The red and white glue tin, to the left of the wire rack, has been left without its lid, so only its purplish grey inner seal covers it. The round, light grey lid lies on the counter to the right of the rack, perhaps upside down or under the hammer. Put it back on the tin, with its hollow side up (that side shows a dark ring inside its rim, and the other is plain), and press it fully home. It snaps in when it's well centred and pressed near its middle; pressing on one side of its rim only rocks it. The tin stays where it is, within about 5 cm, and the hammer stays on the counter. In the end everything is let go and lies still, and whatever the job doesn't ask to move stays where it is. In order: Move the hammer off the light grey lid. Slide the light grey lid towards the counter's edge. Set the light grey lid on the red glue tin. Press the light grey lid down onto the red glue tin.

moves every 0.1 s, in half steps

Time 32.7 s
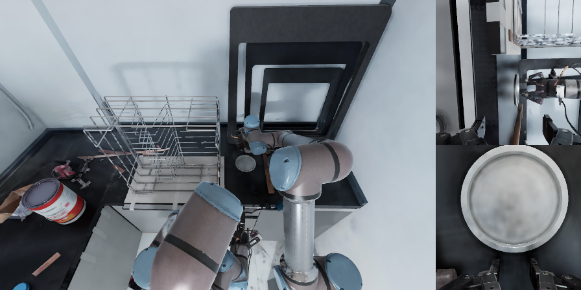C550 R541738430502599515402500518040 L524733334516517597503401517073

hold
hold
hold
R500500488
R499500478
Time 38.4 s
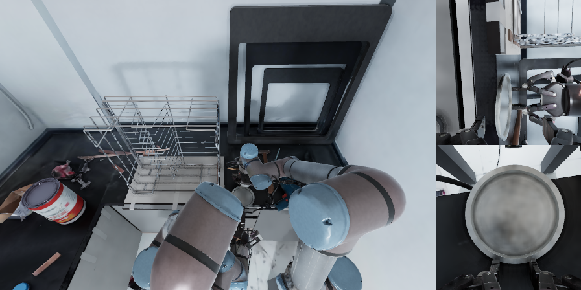C550 R531738371501600501402501517040 L524733334516517597503401517073

R498502488
R498502488
R497502490
R497502490
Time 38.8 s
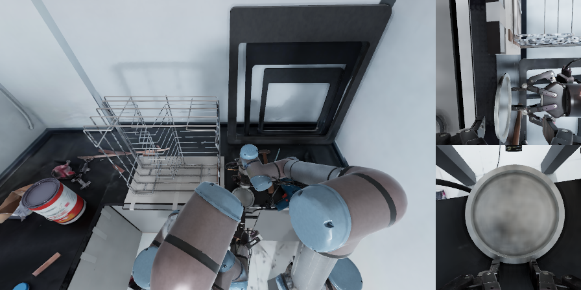C550 R531738370501600501402501517040 L524733334516517597503401517073

R497502490
R497502490498500502500
R499502490
R499502490
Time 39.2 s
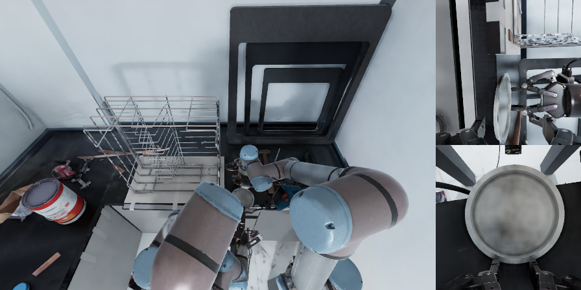C550 R530738369500600501402500517040 L524733334516517597503401517073

R499502490
R499502490
R499502492
R499502494
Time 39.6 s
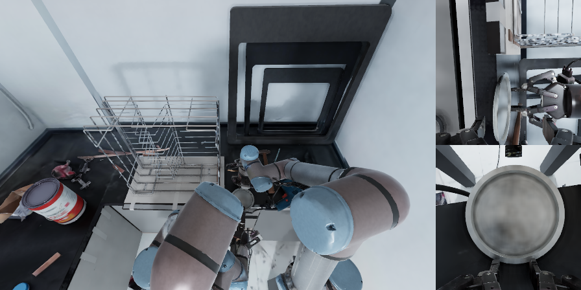C550 R530738368500600501402500517040 L524733334516517597503401517073

R499502496
R501502496
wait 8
R501488504 L501502508500500500491
R503478508 L502504516500502500491
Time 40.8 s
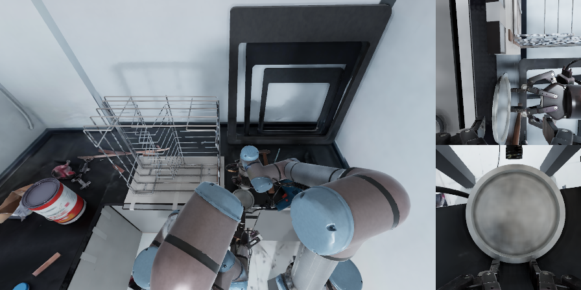C550 R531738367500600500402500517040 L525733334516517597503401517073

R502466512 L504504525500502500491
R502468514 L503504523
R506466513 L501504522500500500489
R512464512500502500500 L501504520500500500495
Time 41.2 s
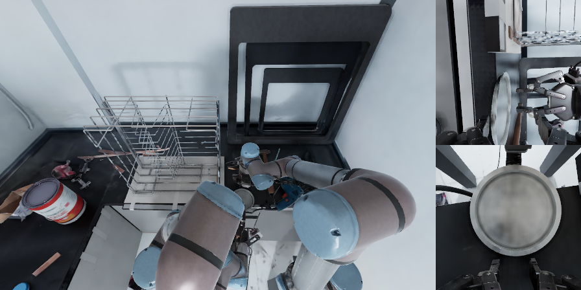C550 R531735368500600500402500517040 L525733337517517597503401517064

R517462510 L501504520500500500494
R519458509 L501504518500500500494
R521456509 L501504518
R519462509 L502504516
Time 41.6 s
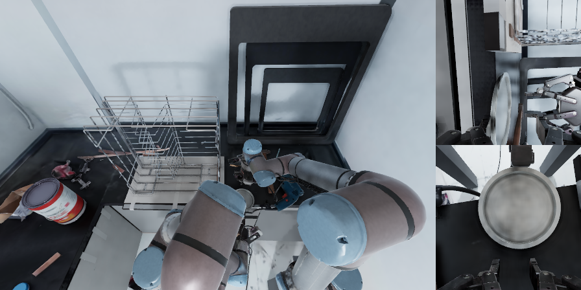C550 R533730369500600500402500518040 L525734339517517597503402517059

R521462507 L500502512500500500478
R523462505 L501500508500500500478
R525462506 L499500506500500502478
R528460504 L499498504
